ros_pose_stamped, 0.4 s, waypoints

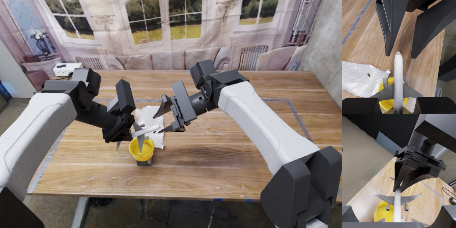R 424 66 222, -16 90 -40, 80 35 48, 44. L 402 161 187, 26 -64 -72, -95 -31 -7, 12. Camera 40 18 669, 69 2 -72, 2 -100 -1
right_pose: {position: {x: 0.4238, y: 0.0664, z: 0.2223}, orientation: {x: -0.341, y: -0.763, z: -0.455, w: 0.308}}
right_gripper: {position: 0.0441}
left_pose: {position: {x: 0.4023, y: 0.1612, z: 0.1869}, orientation: {x: 0.745, y: -0.555, z: 0.319, w: 0.190}}
left_gripper: {position: 0.0119}

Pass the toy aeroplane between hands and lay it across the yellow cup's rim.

right_pose: {position: {x: 0.4306, y: 0.0711, z: 0.2053}, orientation: {x: -0.356, y: -0.760, z: -0.447, w: 0.310}}
left_gripper: {position: 0.0048}
